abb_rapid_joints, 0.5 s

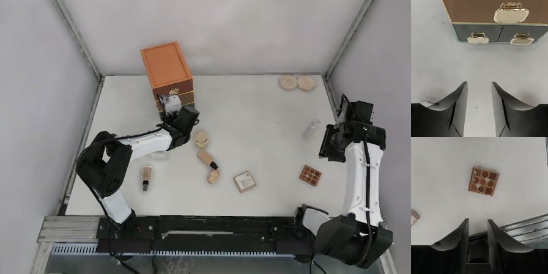R joints -19 63 64 -67 0 0, 202 -374 196, 40 -14 -91, -33 -94 0, 23. L joints -36 100 57 -6 -46 -38, 389 155 98, 80 30 -52, 36 -93 0, 30. Camera -171 12 940, 51 2 -86, 1 -100 -1
T_ROB_R: MoveAbsJ [-18.9,62.7,64.5,-66.7,-0.1,0.1], vmax, fine, tool0;
T_ROB_R: g_MoveTo 23.2;
T_ROB_L: MoveAbsJ [-36.4,99.6,57.2,-5.5,-46.2,-38.0], vmax, fine, tool0;
T_ROB_L: g_MoveTo 30.4;

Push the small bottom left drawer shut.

T_ROB_R: g_MoveTo 23.1;
T_ROB_L: MoveAbsJ [-36.7,98.9,56.5,-6.6,-47.3,-38.5], vmax, fine, tool0;
